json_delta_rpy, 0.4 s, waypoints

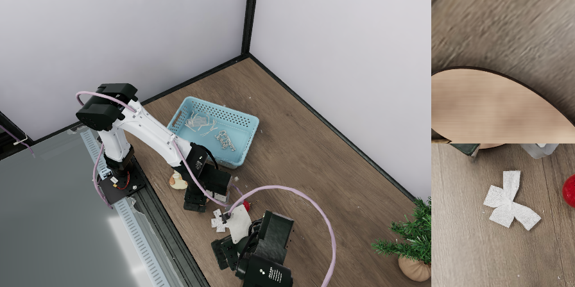R 157 -119 158, 8 56 -83, 99 -16 -2, 94. L 165 67 14, 2 -1 -100, -70 -71 -1, 91. Camera 29 -214 832, 31 44 -84, 82 -57 0

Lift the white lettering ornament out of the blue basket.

{"right": {"rotation": {"roll": -0.1, "pitch": 0.0, "yaw": -0.1}}, "left": {"position": {"x": 14.9, "y": 4.7, "z": 98.8}, "rotation": {"roll": -1.2, "pitch": -0.5, "yaw": -14.3}, "grip": 0.98}}
